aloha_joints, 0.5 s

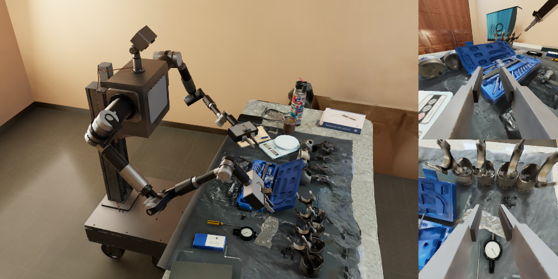R joints 143 -78 -91 -77 18 91 -9, 794 -361 172, 63 10 -77, 16 -99 0, 22. L joints -95 -60 140 -109 25 12 -49, 639 154 112, 72 -67 -17, -68 -73 0, 23. Torso joints 465. Base. Head 0 43. Camera 859 -1540 1304, -23 79 -56, 96 27 0
[-1.665, -1.048, 2.442, -1.899, 0.434, 0.212, -0.854, 0.28, 2.492, -1.365, -1.587, -1.340, 0.307, 1.581, -0.152, 0.27, 0.465, 0.000, 0.000, 0.000, 0.000, 0.750]

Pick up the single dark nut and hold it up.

[-1.665, -1.048, 2.442, -1.899, 0.434, 0.212, -0.854, 0.28, 2.490, -1.348, -1.755, -0.999, 0.406, 1.126, -0.147, 0.27, 0.465, 0.000, 0.000, 0.000, 0.000, 0.748]
